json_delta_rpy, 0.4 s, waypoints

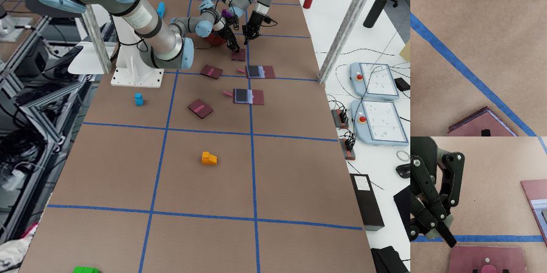R 533 173 45, 61 -2 -79, -4 -100 0, 31. L 583 226 53, -32 -35 -88, 73 -68 0, 0. Camera 407 -1153 1001, -2 59 -81, 100 6 1

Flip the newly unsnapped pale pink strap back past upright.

{"right": {"position": {"x": 26.7, "y": -0.8, "z": -5.7}, "rotation": {"roll": 0.9, "pitch": 16.8, "yaw": 0.0}, "grip": 0.36}, "left": {"position": {"x": 18.2, "y": 19.9, "z": 14.0}, "rotation": {"roll": 0.0, "pitch": -0.1, "yaw": 0.1}}}
